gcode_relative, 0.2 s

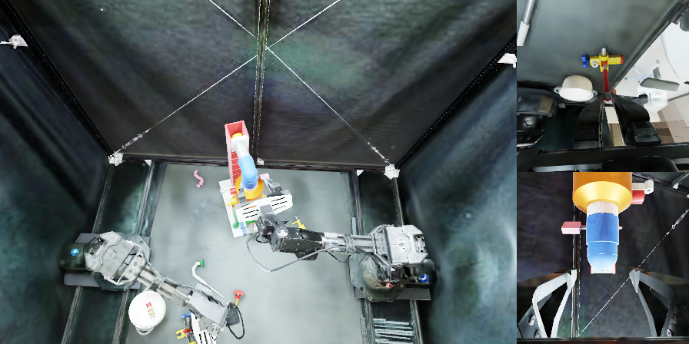R 164 0 401, 83 29 -48, -33 94 0, 61. L -217 182 122, -16 47 -87, -94 -34 -1, 11. Camera -207 7 1226, 44 -2 -90, 4 -100 4

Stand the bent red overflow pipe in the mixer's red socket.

T1 G91 G1 X0.0 Y0.0 Z0.0 A0.0 B0.0 C0.0 S62.0
T2 G91 G1 X0.6 Y0.8 Z-1.9 A0.0 B0.0 C0.0 S0.0
